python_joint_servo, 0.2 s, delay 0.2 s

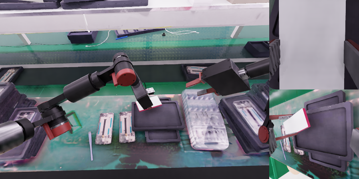R joints 143 -70 -87 -100 66 123 47, 447 -242 214, 28 60 -75, -8 -76 -64, 70. L joints -140 -108 155 -77 -40 91 -4, 463 -50 105, 9 -33 -94, -95 -30 2, 55. Torso joints 485. Base. Head 0 50. Camera 106 1 627, 65 1 -76, -2 -100 -3
right.servo_j([2.498, -1.219, -1.511, -1.737, 1.159, 2.146, 0.814])
right.gripper.move(0.070)
left.servo_j([-2.436, -1.890, 2.711, -1.347, -0.696, 1.584, -0.075])
left.gripper.move(0.055)
torso.move(0.485)
base.move(0.000, 0.000, 0.000)
head.move(0.000, 0.872)

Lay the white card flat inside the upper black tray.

left.servo_j([-2.430, -1.927, 2.743, -1.380, -0.732, 1.582, 0.035])
left.gripper.move(0.049)
head.move(0.000, 0.871)
